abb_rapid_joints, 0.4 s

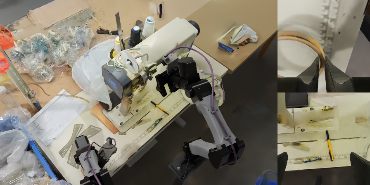R joints -16 58 74 -52 -13 -8, 272 -271 310, 83 0 -56, 0 -100 -1, 87. L joints -13 89 47 -45 14 67, 230 166 25, 0 -25 -97, -99 -16 4, 7. Camera -175 246 1255, 42 -35 -84, -63 -77 0
T_ROB_R: MoveAbsJ [-15.7,57.8,74.2,-51.6,-13.3,-8.3], vmax, fine, tool0;
T_ROB_R: g_MoveTo 87.0;
T_ROB_L: MoveAbsJ [-13.1,89.2,47.4,-45.1,14.2,66.8], vmax, fine, tool0;
T_ROB_L: g_MoveTo 7.5;

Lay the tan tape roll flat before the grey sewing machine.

T_ROB_L: MoveAbsJ [-27.6,85.3,53.9,-48.8,11.8,51.1], vmax, fine, tool0;
T_ROB_L: g_MoveTo 0.0;
